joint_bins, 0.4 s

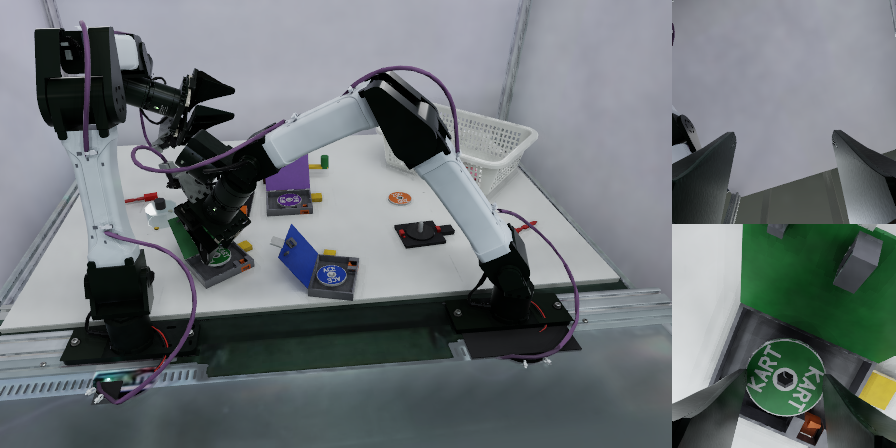R joints 72 128 99 -25 11 14, 194 199 41, 35 49 -80, 81 -59 0, 55. L joints 3 103 89 -60 64 -83, 373 161 255, 16 -89 -43, 93 0 36, 72. Camera -575 52 607, 82 -9 -56, -11 -99 0

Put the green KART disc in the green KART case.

127 131 128 127 127 128 40 128 128 128 128 128 128 203
